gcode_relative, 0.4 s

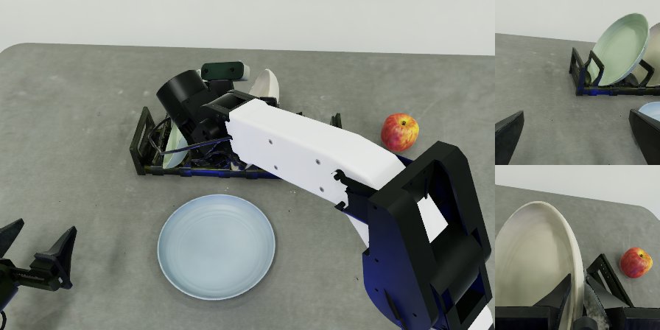R 472 -44 169, 80 -44 -40, -31 -89 33, 9. L 237 267 127, 96 -17 -20, -14 -98 16, 88. Camera -25 -45 612, 64 6 -77, 9 -100 0

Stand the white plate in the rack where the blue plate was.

T1 G91 G1 X-0.2 Y-8.0 Z33.1 A1.9 B0.0 C0.7 S0.0
